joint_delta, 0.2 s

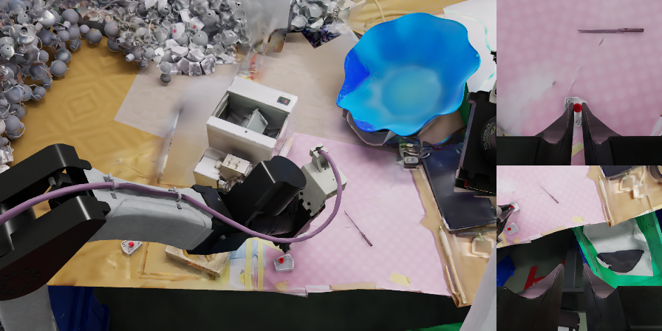R joints -11 86 111 -87 -6 -9, 280 -271 316, 48 1 -88, -1 -100 -1, 19. L joints -46 105 53 13 -1 -1, 316 -97 42, 55 -55 -63, -70 -71 1, 8. Camera -63 -99 802, 52 14 -84, 26 -97 0

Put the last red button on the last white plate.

R500500500500500500501 L496506495517473487494
